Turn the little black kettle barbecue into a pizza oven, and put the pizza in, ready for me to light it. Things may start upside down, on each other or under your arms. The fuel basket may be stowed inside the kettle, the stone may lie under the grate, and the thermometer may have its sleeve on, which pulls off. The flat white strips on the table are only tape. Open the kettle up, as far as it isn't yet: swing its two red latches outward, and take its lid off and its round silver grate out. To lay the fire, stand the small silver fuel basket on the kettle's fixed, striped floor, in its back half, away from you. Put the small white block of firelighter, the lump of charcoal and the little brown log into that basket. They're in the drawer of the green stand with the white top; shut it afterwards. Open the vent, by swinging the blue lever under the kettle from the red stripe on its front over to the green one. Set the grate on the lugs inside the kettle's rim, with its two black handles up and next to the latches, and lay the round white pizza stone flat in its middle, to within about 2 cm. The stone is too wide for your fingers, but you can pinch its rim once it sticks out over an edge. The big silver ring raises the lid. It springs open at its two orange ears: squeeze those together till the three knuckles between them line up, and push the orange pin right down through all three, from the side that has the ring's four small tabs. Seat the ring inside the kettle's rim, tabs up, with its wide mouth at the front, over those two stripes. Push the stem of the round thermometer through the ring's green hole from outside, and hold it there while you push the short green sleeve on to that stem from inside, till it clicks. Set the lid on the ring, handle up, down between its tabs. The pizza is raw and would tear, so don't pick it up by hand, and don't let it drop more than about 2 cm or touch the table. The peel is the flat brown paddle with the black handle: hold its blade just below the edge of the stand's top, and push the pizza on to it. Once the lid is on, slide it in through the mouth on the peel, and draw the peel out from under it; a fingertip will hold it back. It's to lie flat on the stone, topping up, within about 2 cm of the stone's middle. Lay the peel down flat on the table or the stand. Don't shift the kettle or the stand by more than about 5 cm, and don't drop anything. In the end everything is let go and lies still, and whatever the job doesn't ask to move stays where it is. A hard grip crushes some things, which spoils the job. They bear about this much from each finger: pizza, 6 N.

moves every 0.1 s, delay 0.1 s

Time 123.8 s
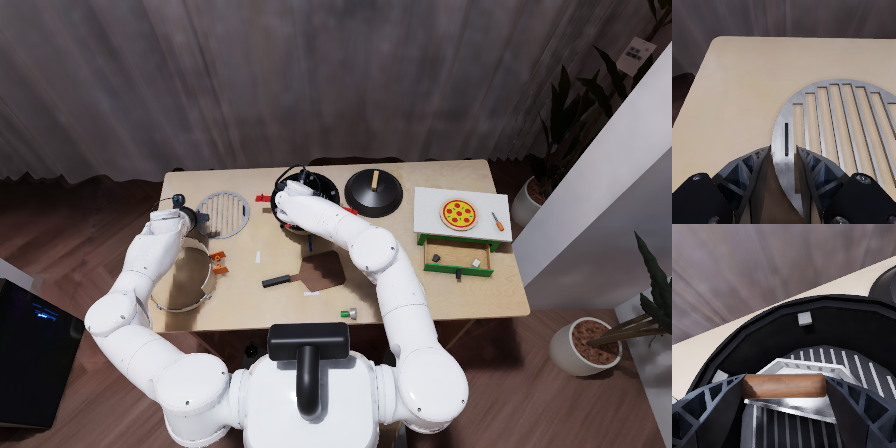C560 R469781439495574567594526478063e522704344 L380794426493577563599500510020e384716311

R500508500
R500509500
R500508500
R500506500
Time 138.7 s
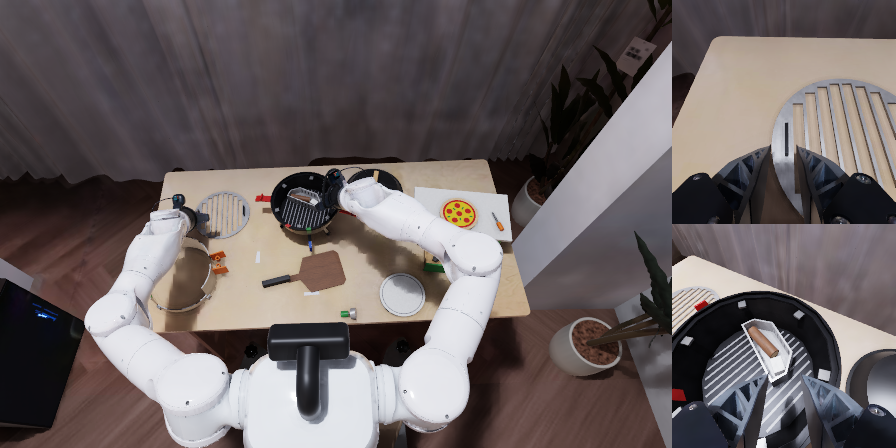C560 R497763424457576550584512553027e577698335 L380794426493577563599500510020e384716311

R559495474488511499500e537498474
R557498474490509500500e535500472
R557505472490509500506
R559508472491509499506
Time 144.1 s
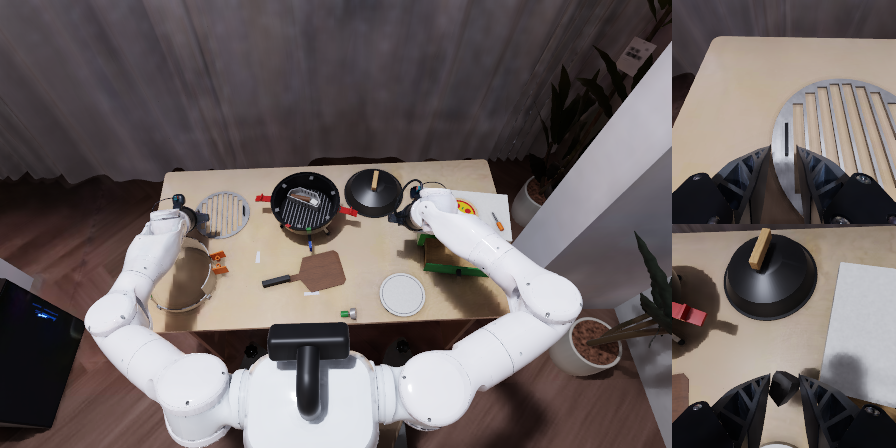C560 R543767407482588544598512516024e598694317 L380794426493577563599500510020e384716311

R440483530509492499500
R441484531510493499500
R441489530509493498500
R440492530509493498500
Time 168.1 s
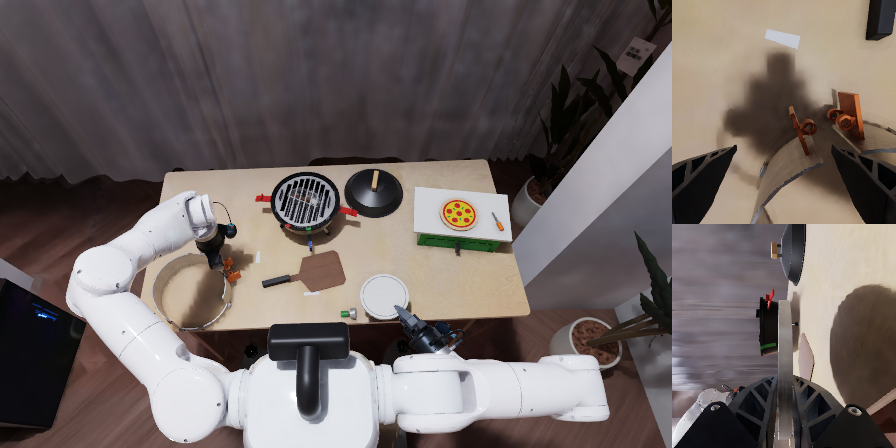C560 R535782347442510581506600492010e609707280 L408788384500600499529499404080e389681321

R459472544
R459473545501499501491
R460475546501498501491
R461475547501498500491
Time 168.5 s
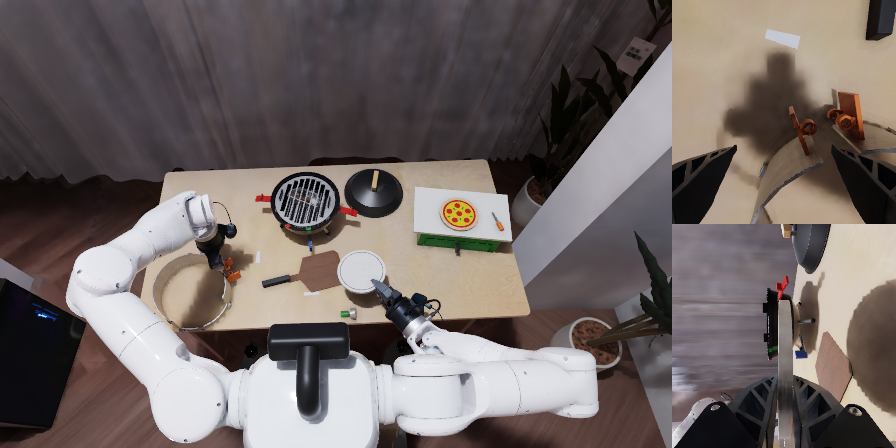C560 R519775364441512579507599490010e608712285 L408788384500600499529499404080e389681321

R461476548
R461477548501499500491
R463480550500498500491e482531523
R465480551e478530526
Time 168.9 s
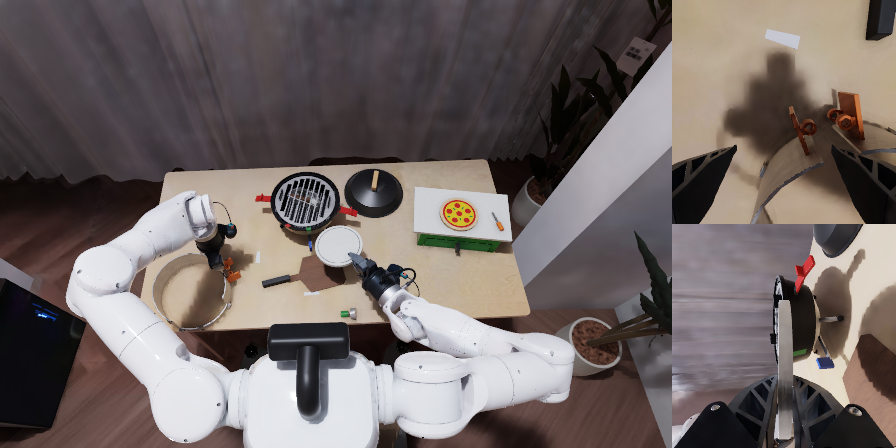C560 R503768382439515577509599488010e602721294 L408788384500600499529499404080e389681321

R467482552501500500491
R467485552500499499491
R468486554500498500491
R470489556500499500491
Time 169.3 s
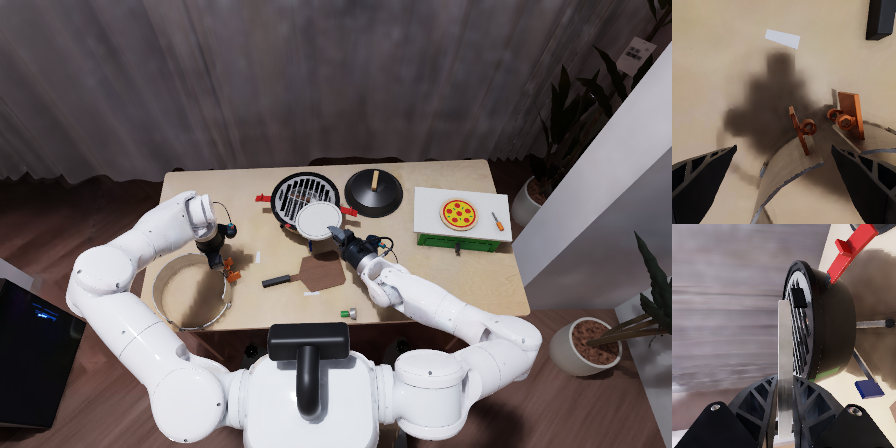C560 R489764402437517576510599487010e591731306 L408788384500600499529499404080e389681321

R478495550499499499491
R484499544
R492501532500500499491e479507516
R495501520e485506509
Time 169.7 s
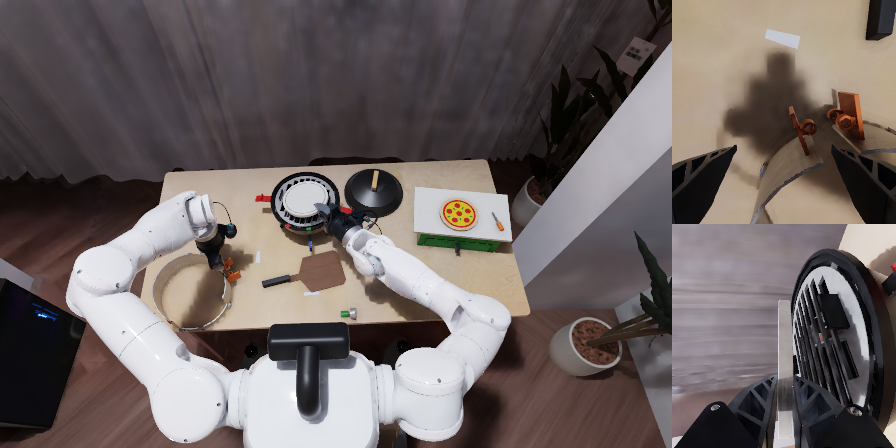C560 R480764418436519574512598485010e580734317 L408788384500600499529499404080e389681321

R499500510
R500500504
R500497501
R500497501
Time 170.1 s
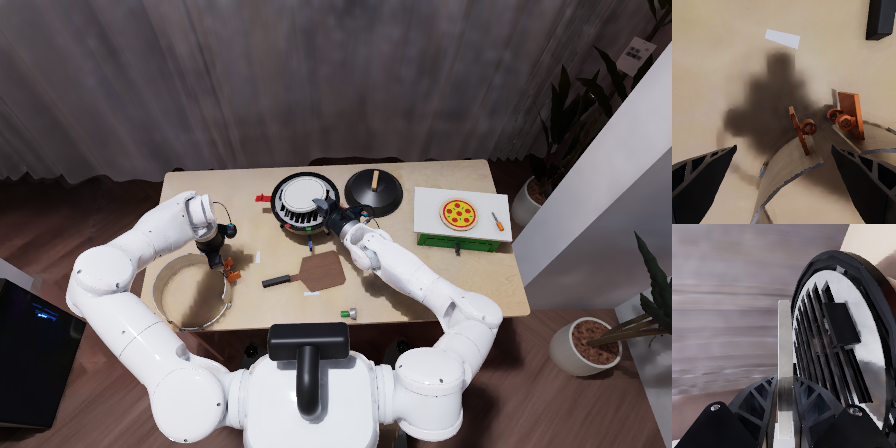C560 R480765420437519575512598485010e577735318 L408788384500600499529499404080e389681321

R500497501
R500497501
R500497501
R500497501
R500497501
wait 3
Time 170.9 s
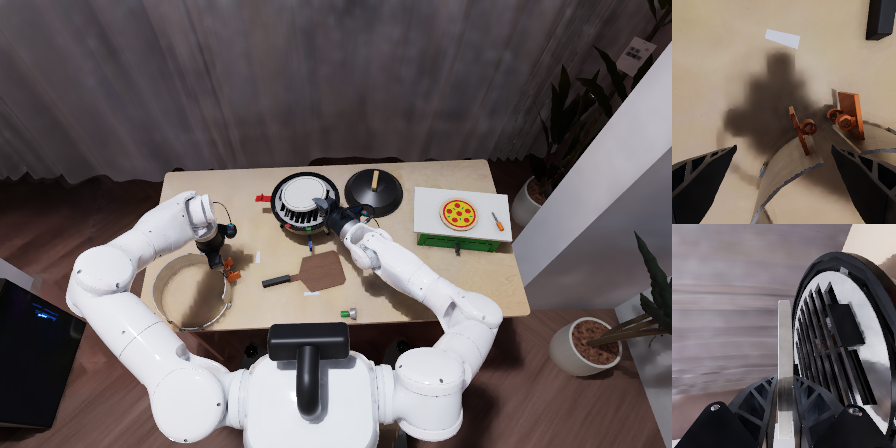C560 R480764420437519575512598485010e577735319 L408788384500600499529499404080e389681321

hold
R501511500499500499491
R502521500
R501518500495500496514
R500510500491500493500
R498498502491500492515
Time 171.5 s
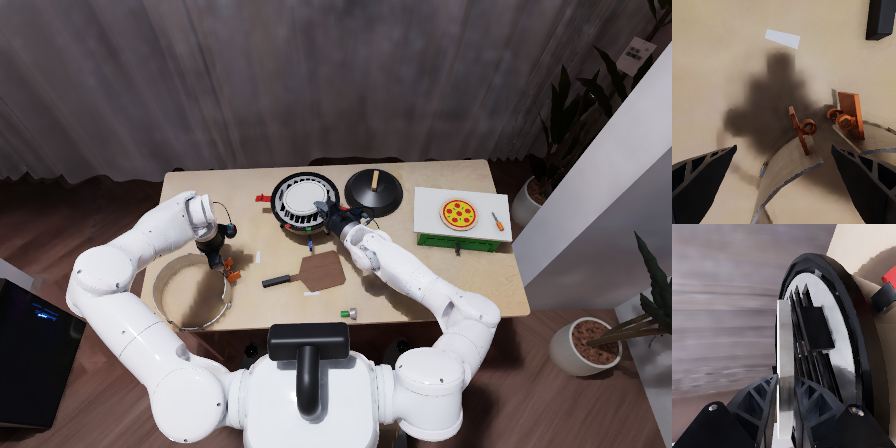C560 R480770421438527573518596479021e576735320 L408788384500600499529499404080e389681321

R498498502491500492506
R498499500491499493512
R499500499491499493510
R500502498490500492506
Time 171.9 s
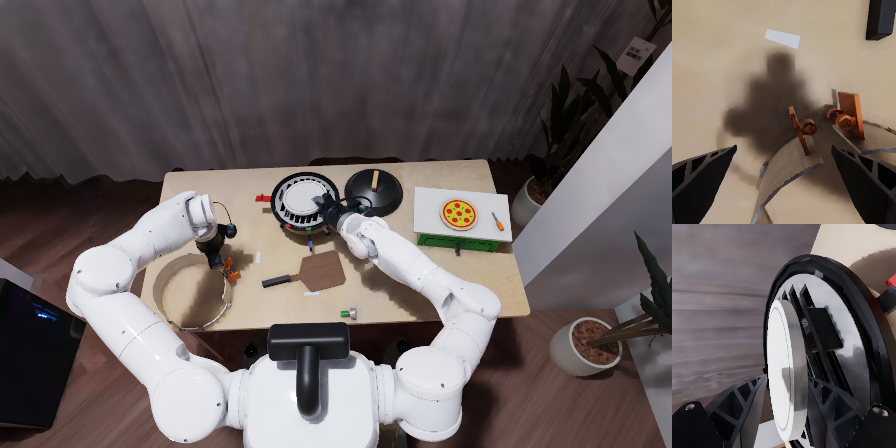C560 R481769421442545568530589466035e575730325 L408788384500600499529499404080e389681321

R500503498490500492500
R500503497491500493500
R503505497491500493500
R505505494491500493500
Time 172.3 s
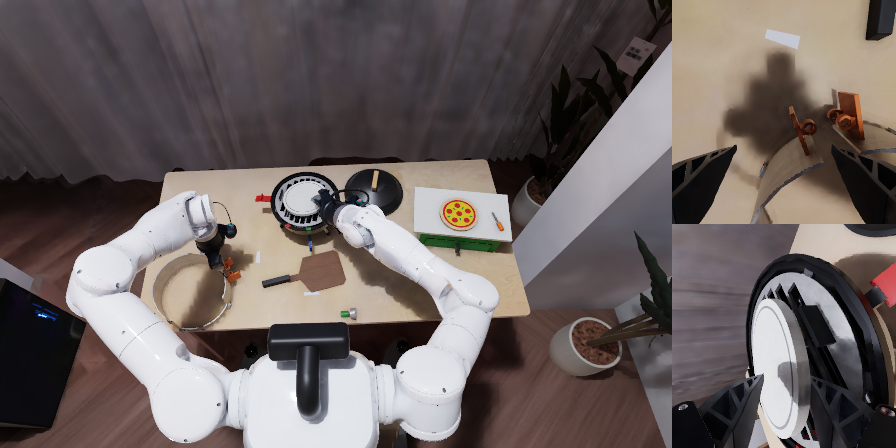C560 R481770420448560561539580455035e575726328 L408788384500600499529499404080e389681321

R508503492492500493500
R512490486495500495500
R515478481497500497500
R510483488
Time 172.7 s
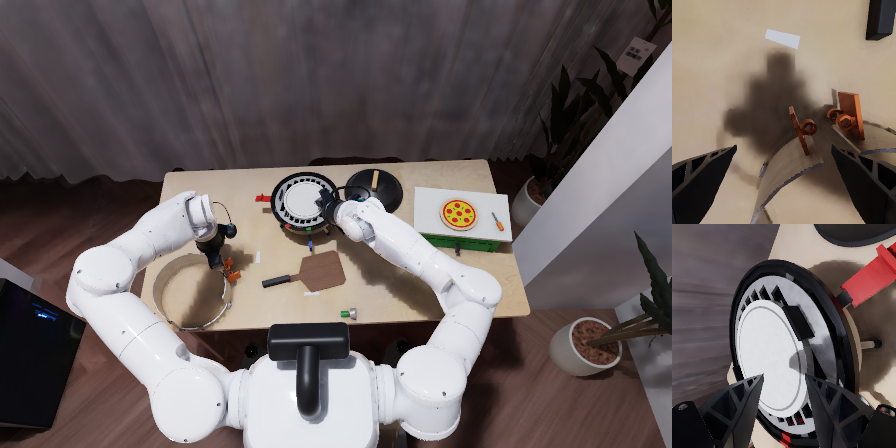C560 R485766415452566557543575450035e576723329 L408788384500600499529499404080e389681321

R503495495
R501503497e498505498
R501504498e498505498
R499505498
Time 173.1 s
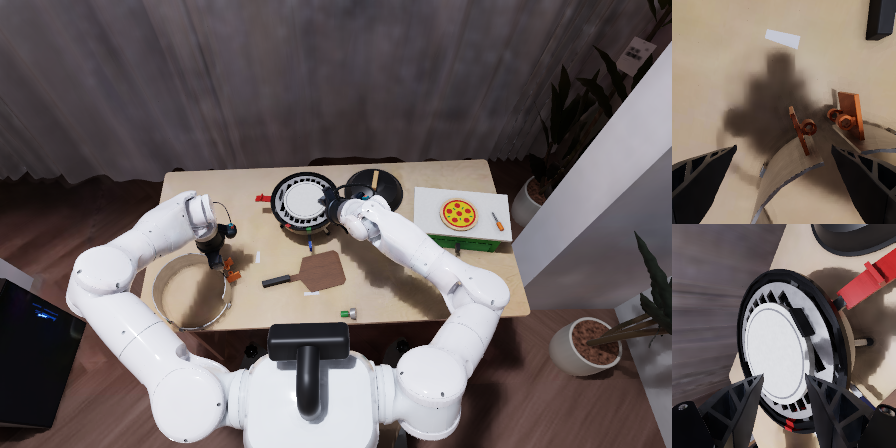C560 R486764414452566557544575450035e578722328 L408788384500600499529499404080e389681321

R500505498
R501505498
R501505498
R501505498
R502505498
R502505498
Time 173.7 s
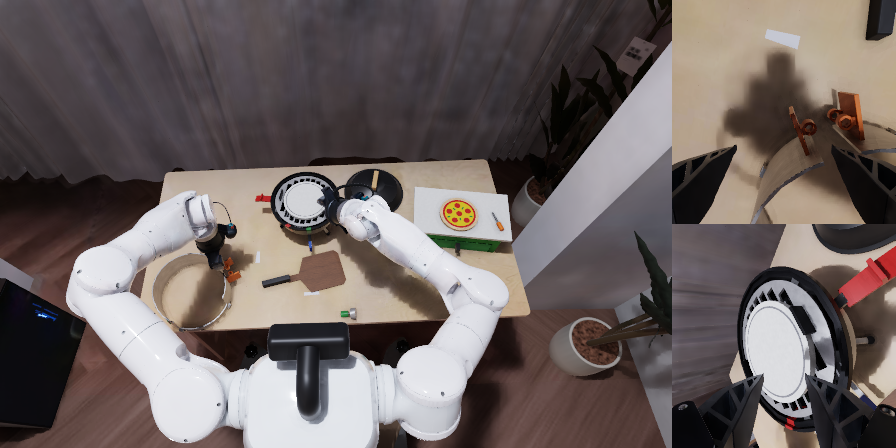C560 R486764414451566557544575450035e578723328 L408788384500600499529499404080e389681321

R501503499
R501503499
R501503499
R501503499
R500503499
R500503499
R501502499
R501502499
R501502499
R501502499
R500502499
R500502499
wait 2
R526502496504497495500 L507482494502492496500
R552504493508494491500 L514464488505485493500
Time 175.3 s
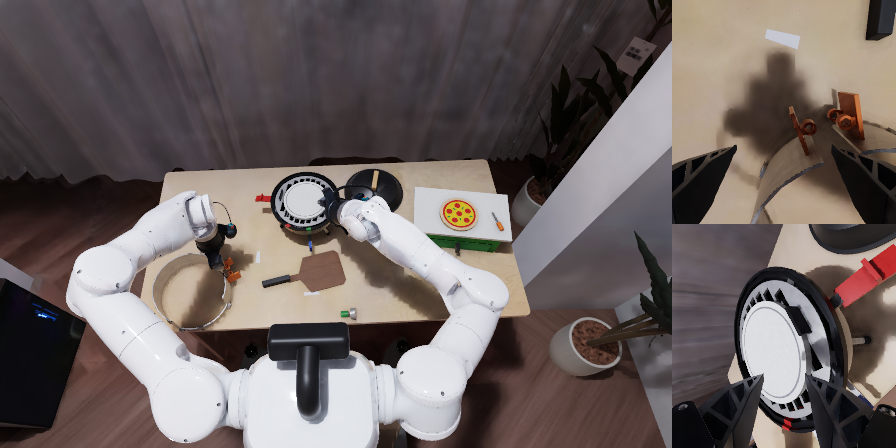C560 R493765413453566558548575454035e583721323 L409784382503600501537500407080e386682317

R566506492509494488500 L518483487506483490500
R563505489509493488500 L520512485506484490500
R563504489509492488500 L512524484502489493500
R565505490509493488500 L508518489501494495500
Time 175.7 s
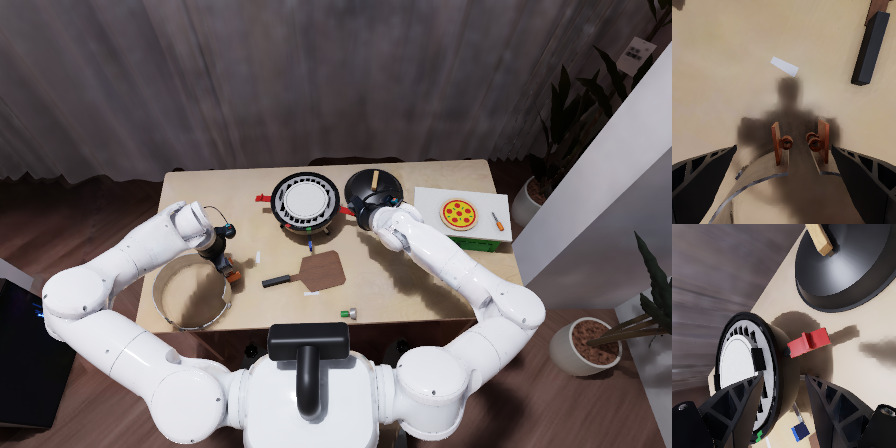C560 R516766411457565562563571469035e595715313 L415785378512599509553501415080e380683310

R564506490509493487500e524485464 L504508497501497497500
R564506489508493487500e521484464 L502503498
R563505490508494488500 L500500500
R565504490509494487500
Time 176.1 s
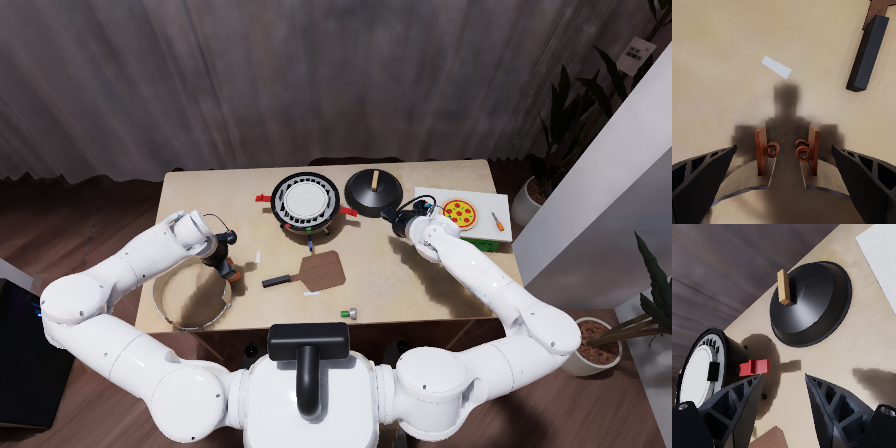C560 R542767408461563567577562486035e605708299 L416787377514598510555501416080e379685308

R565506489508494487492
R566507490507494487492
R566507490507494486495 Le503495503
R567507490507495486500 Le503494504
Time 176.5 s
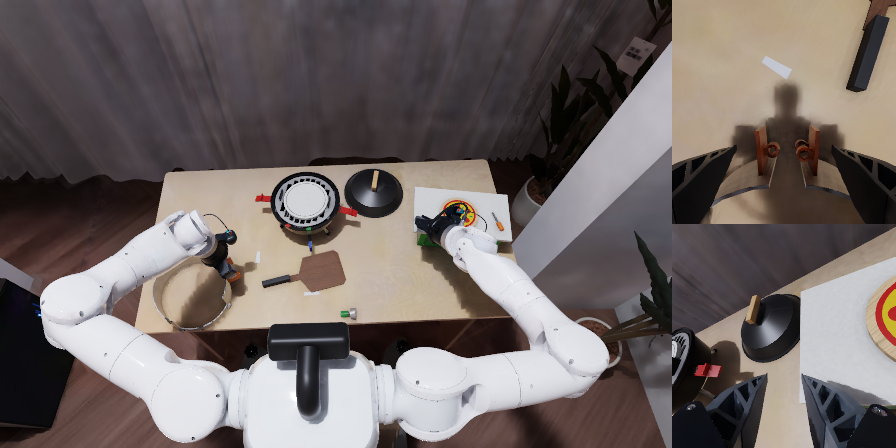C560 R567769405466561571588547502029e609701289 L416788377515598510555500417080e379685308

R567507489506495486500
R567507490506495486500
R568506490507495486500
R567506490506495486500
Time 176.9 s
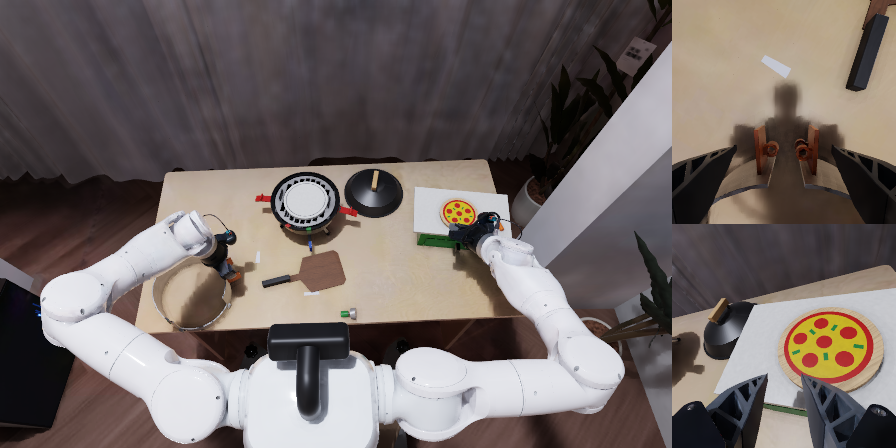C560 R596771401471559576595526516029e611696283 L416788377514598510555500417080e379684309

R568506489505495485500
R567505490506495485500
R558505491505497488500
R549506492504498490500
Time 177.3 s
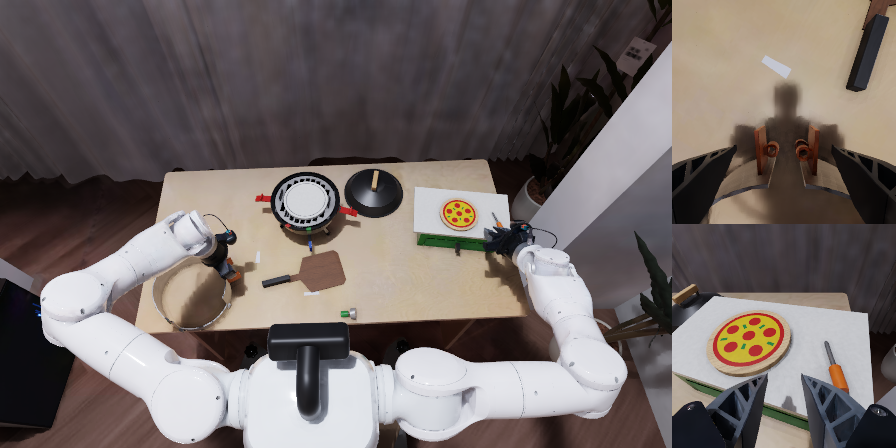C560 R620772399477557579597506524029e611696282 L416788377514598510555501417080e379683309

R532504495502498493500 Le503495504
R521504496501499495500 Le504494504
R508501499
R503502499
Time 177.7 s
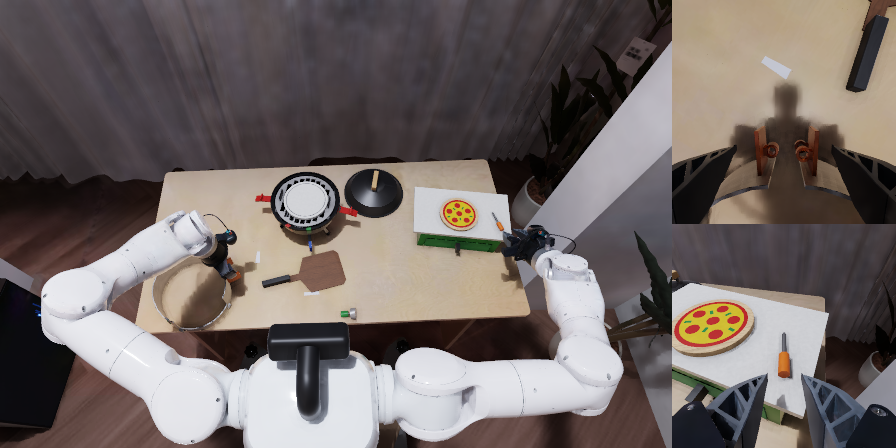C560 R628773398479556580597500525029e611697283 L416788377514598510555501417080e380682310

hold
hold
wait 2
R497507506 L502509501
R495511511500501500500 L503516502
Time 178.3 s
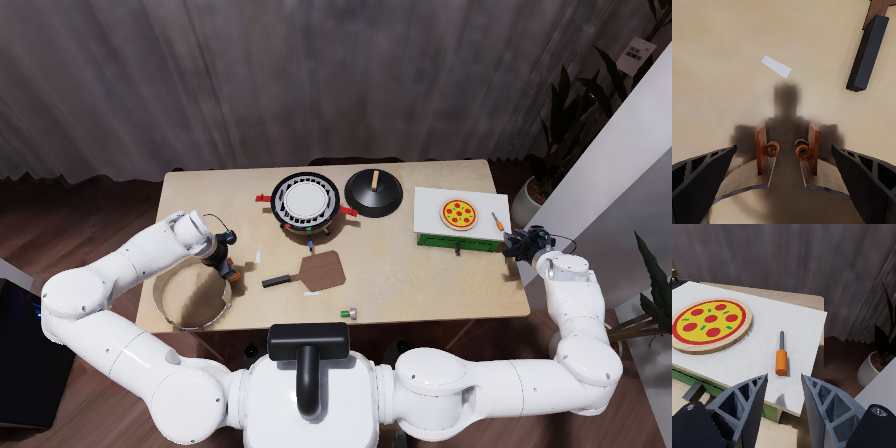C560 R628774398479556580597500526029e610698284 L416788378514598511555501417080e380683310

R494511513 L503518501
R498505508 L502511501
R499502508 L502509501
R500502508 L502508501
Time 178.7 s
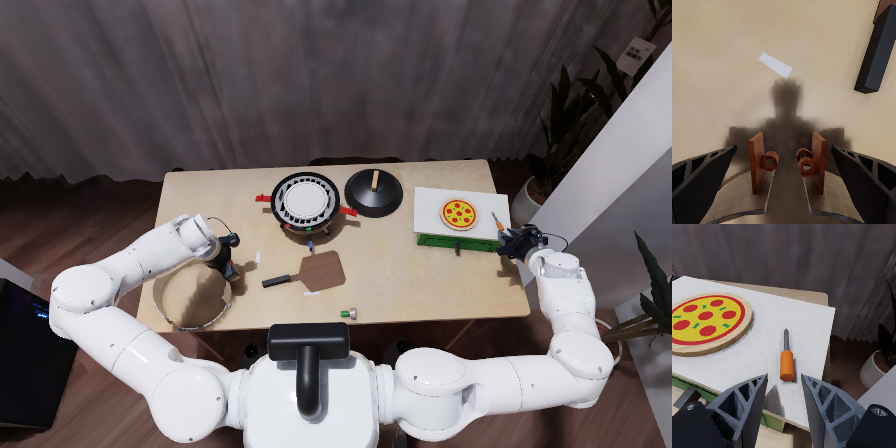C560 R626778401480557580597500525029e610701287 L417794378514598510555501417080e382685313

R499502509 L501509500
R500502508 L501508500
R499501508 L501508501
R498502508 L502508501
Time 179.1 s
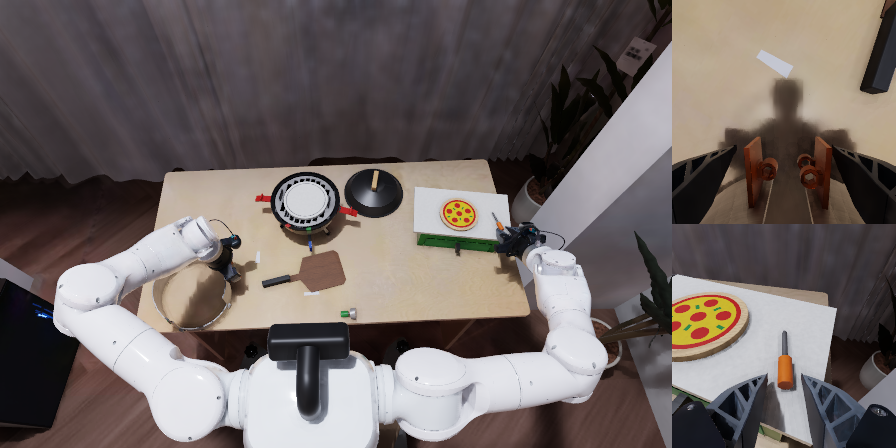C560 R625780404480557580597500525029e609703289 L417797378514598510555501417080e382686314

R499501507 L502507500
R500500504500501500471 L501504500499500500460
R501498502500501500471 L500501500499500500460
R500497502501500500484 L501500500500500500460
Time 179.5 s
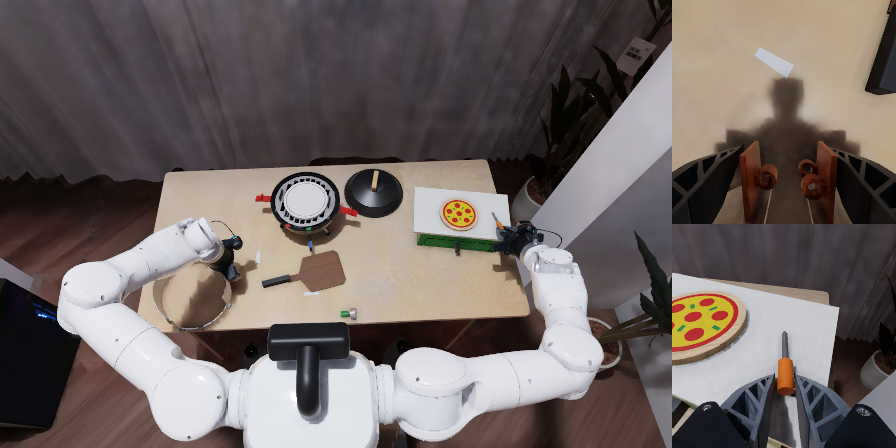C560 R625781405480557580597500524012e609704291 L417799379514599510555500417048e383687315

R500497502501500501488 L501500499500500500460
R500497501500500501488 L501500499500500500464
R500498501500500500488 L500500500500500500476
R500497502 L500500500500500500476
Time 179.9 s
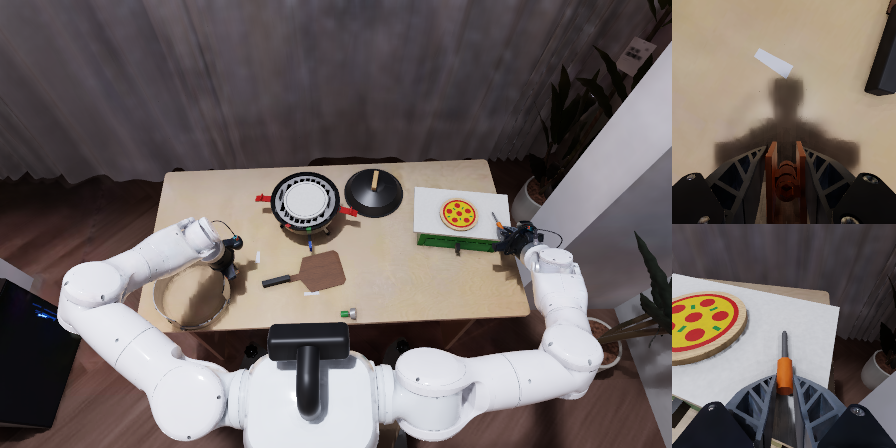C560 R625781405480557580597500525012e608704291 L418799378514599510555501416025e383687315

R500497502 L500500500500500500476
R500497502
R500497502
R500498501
hold
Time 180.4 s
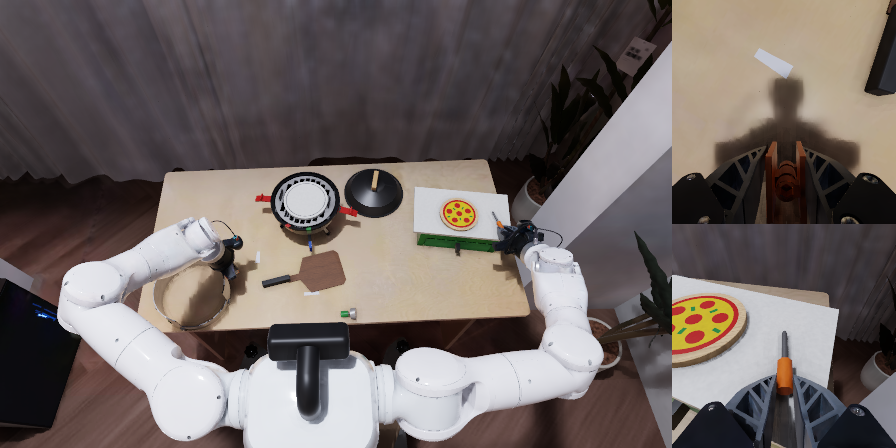C560 R625780406480557580597500525012e609704290 L418799379514599510555501416025e383686315

hold
hold
R487482498500495498490 L503475500501500497490
R474464495500489495490 L506450500501500494490
R457460492501481492490 L514437504504501488490
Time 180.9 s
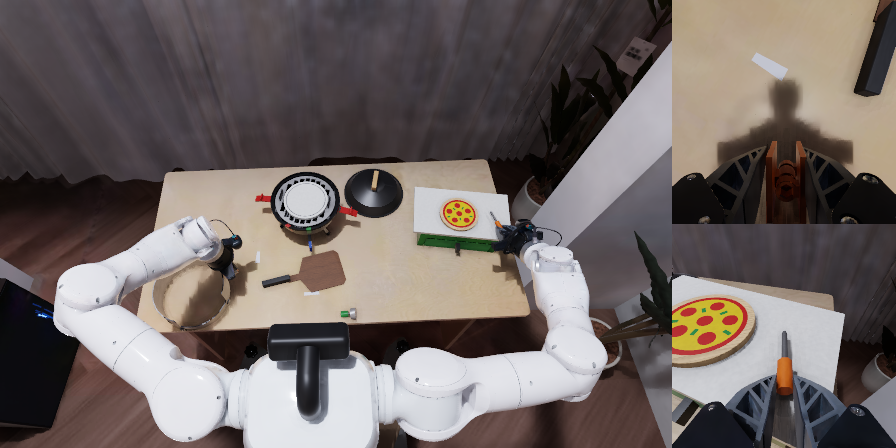C560 R620773404476558578595497531012e609701288 L419790378518598510555498416025e381684311

R443469489500475490490 L521438503505502484490
R437473488501473491490 L528441501506502481490
R439471489502473492490 L532443502507502479490e484507471
R440472488504473492490 L536448500507502477490e487512475
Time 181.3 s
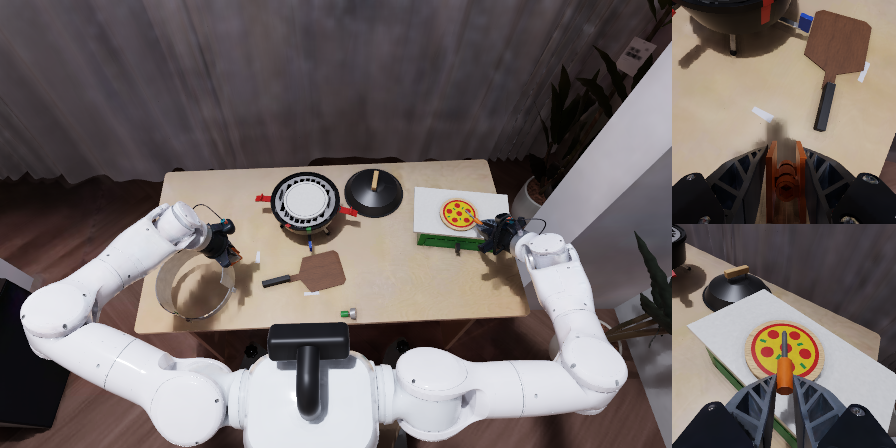C560 R597762399458562566575484564012e611695282 L430766378543589516551491414025e375682300

R439472488505473492490 L537453501507502476490
R439473487505473493490 L540460498506502476490
R439471488506473495490 L539463498506502477490
R440472488508473496490 L540468497506502478490
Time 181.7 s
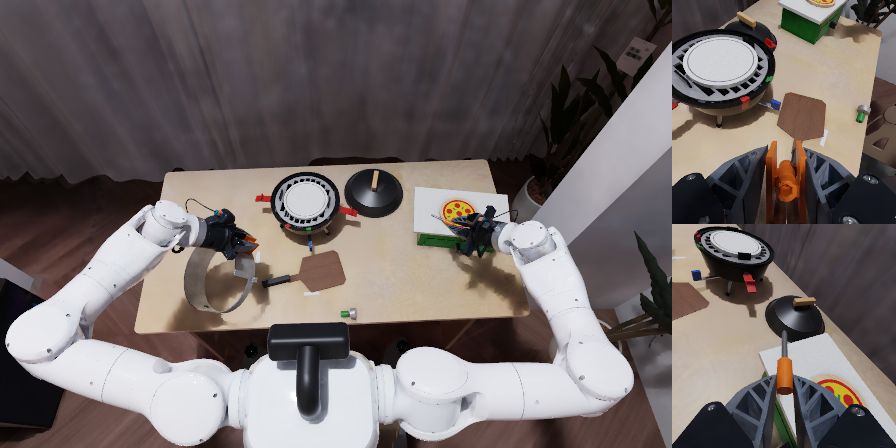C560 R570750392439562549539470587012e611694282 L448748378573564523543483411025e372686294

R440472488509473496490 L540470498507502478490
R440473487509473497490 L542475497506502477490
R439472487510473498490 L542477497506502477490
R440473487511474499490 L543481496506502478490
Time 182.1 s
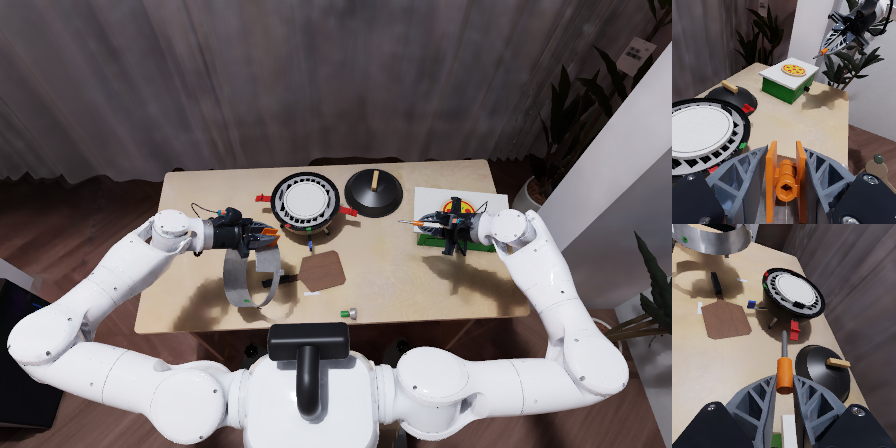C560 R546739386426560531503457590012e610696288 L464737378590535527535480408025e372689295

R440472487512474501490 L544482496506502477490e506515517
R448476489510477502490 L545486495506503477490e509518523
R456480491509481501490 L546488496506502477490
R471486494506488501490 L546492496505502478490
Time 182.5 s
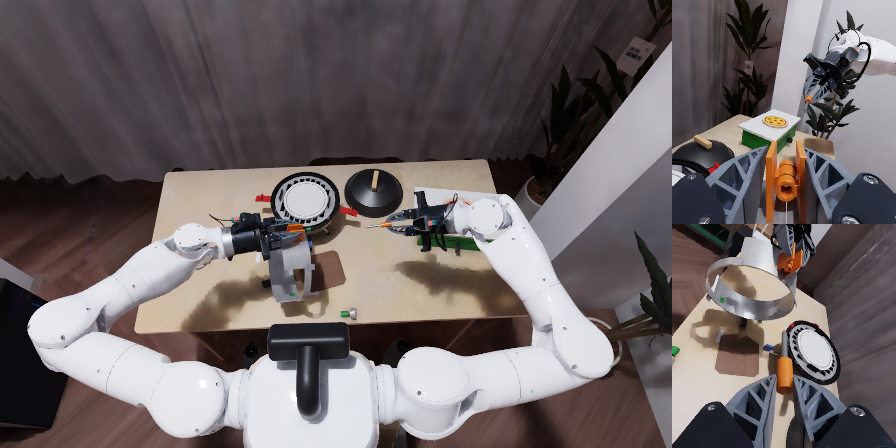C560 R527730381418555515478445581012e608699295 L482731377597501526526480405025e377695305

R482491496504492501490 L546493496505502477490
R492496498502496500490 L540496496505502480490
R498499500 L535498497504502483490
L523498499502501489490e517525515
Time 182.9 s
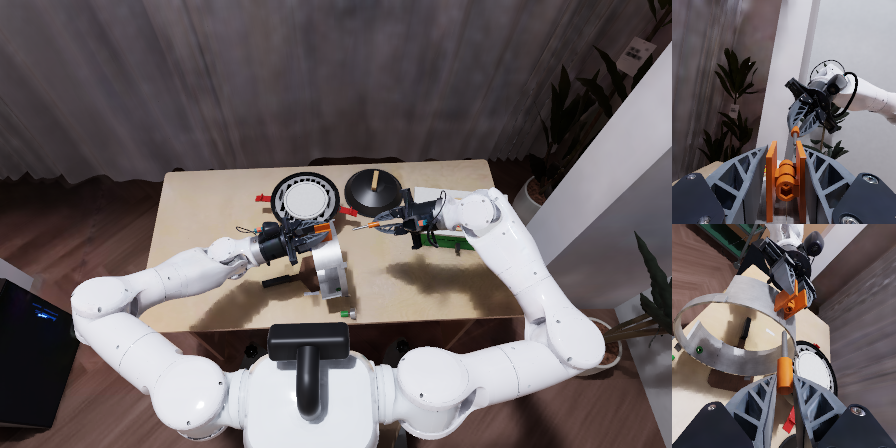C560 R524729380417554513475443578012e607700298 L497729376594475523518481403025e384703315

L516498498501501493490e511520507
L506498501501499496490
L503498501
L501497501
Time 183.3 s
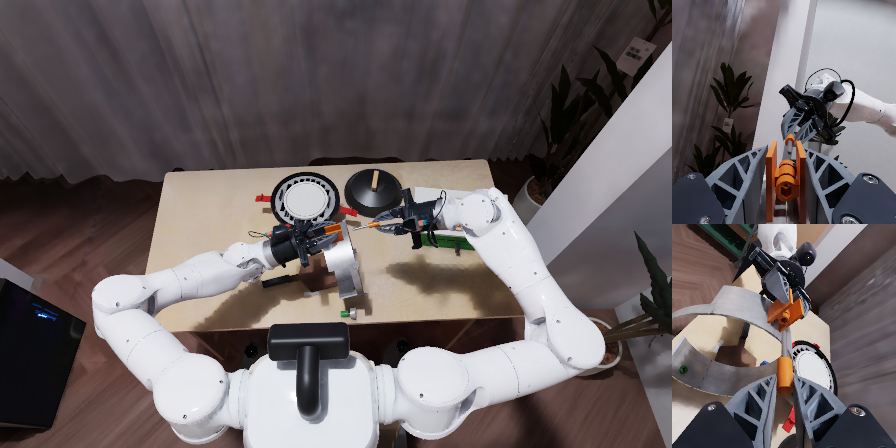C560 R524729380417554513474443578012e607700298 L500729376593471523518481403025e387708318

L501497500
L501497500
L501497500
L501497500
L501497500
L501497500
L500497500
L500498500
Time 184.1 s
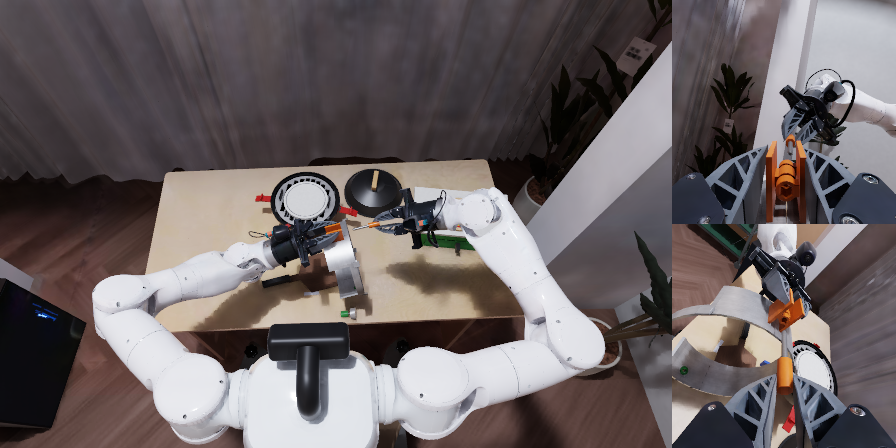C560 R524729380417554513474443578012e607700298 L500729376593470523518482403025e387708318

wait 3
R495501500
R492502500499500501490
R490503499
R494503499
R494503498
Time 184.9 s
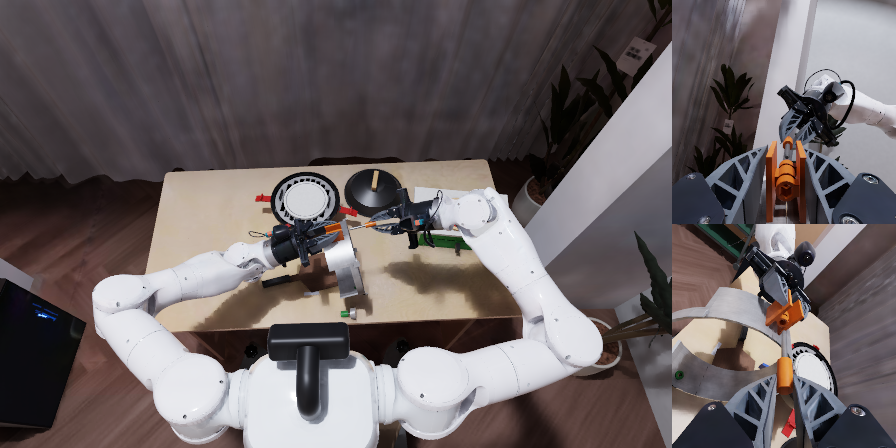C560 R521729381417554512475443578012e607701299 L500729376593470523518482403025e387708318

R493503498500499501490
R492503498
R493504499
R495503499
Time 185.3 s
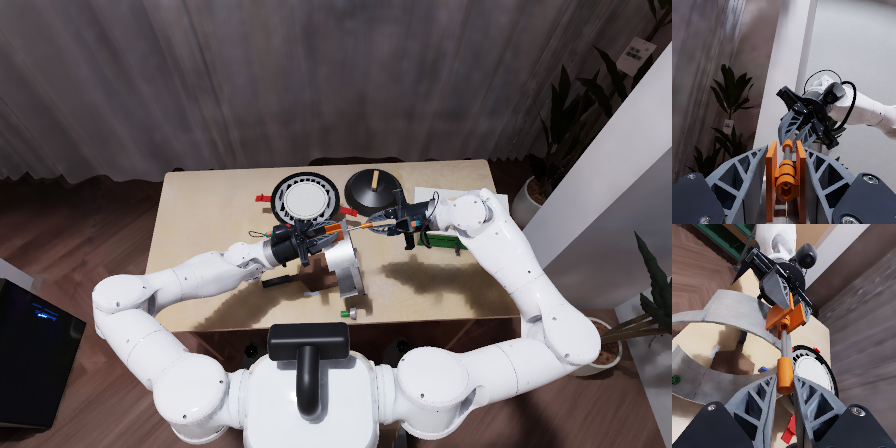C560 R519730380416553512475443578012e606701299 L500729376593470523518482403025e387708318

R497502498
R499501499
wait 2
R497501499
R495502499
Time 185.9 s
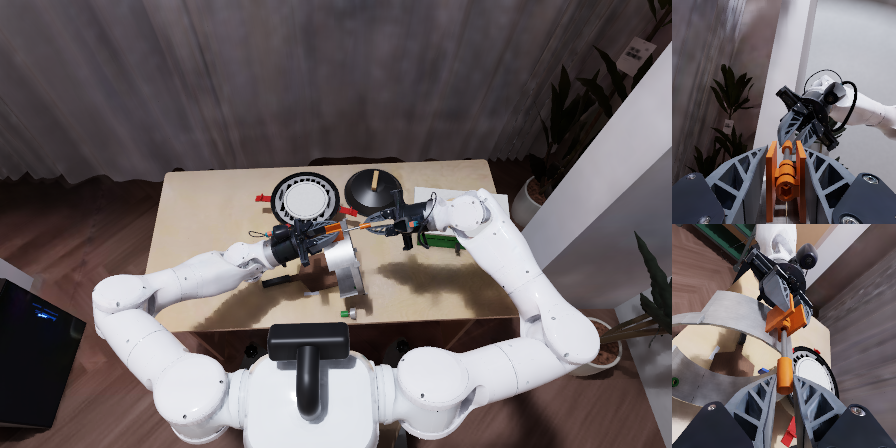C560 R518730380416553512475443578012e606702300 L500729376593470523518482403025e387708318

R493502498
R492502498
R492501497
R492501498500499501490
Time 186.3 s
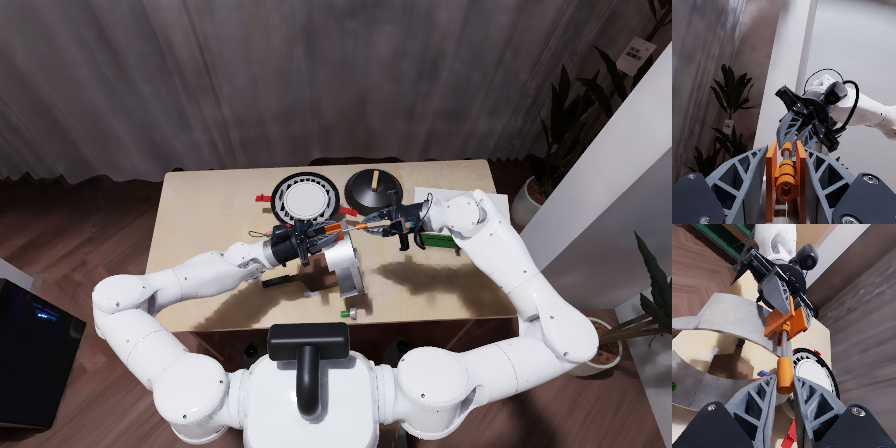C560 R515731380416553512475443578012e606702300 L500729376593470523518482403025e387708318

R495501498
R498501499
hold
hold
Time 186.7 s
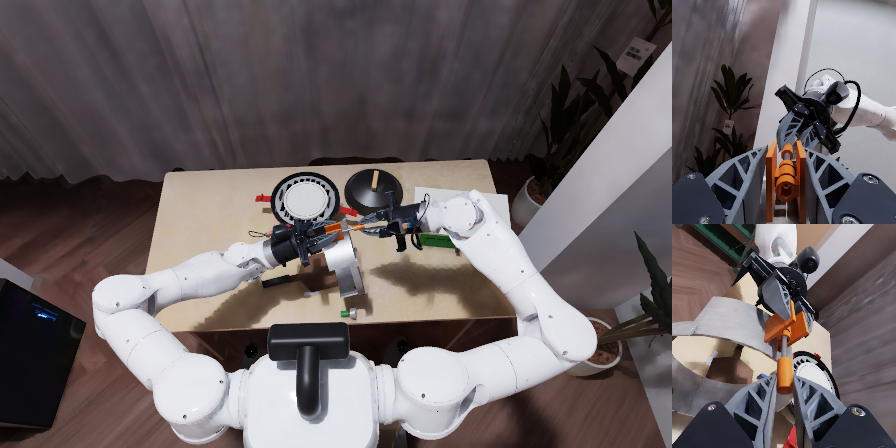C560 R514731379416552511475442578012e606702301 L500729376593470523518482403025e387708318

R495502499
R490502498
R491502497
R493501497
R492502498
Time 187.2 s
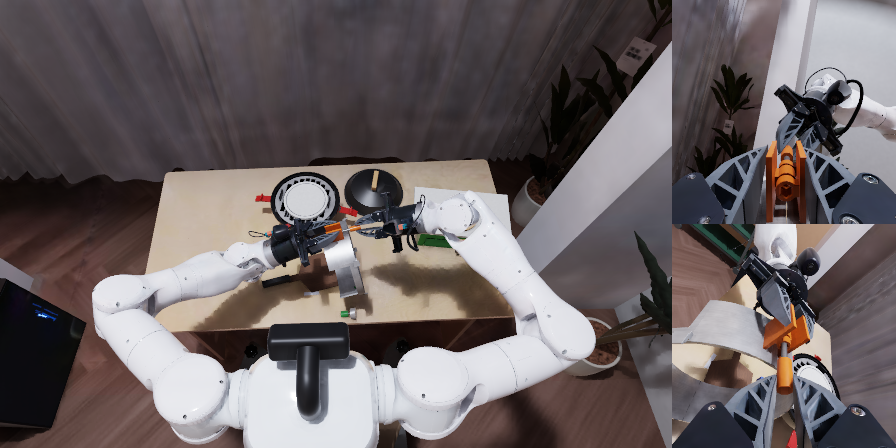C560 R511731379416552511475442578012e605703302 L500729376593470523518482403025e387708318

R491502498
R492501498
R492501498
R492501498
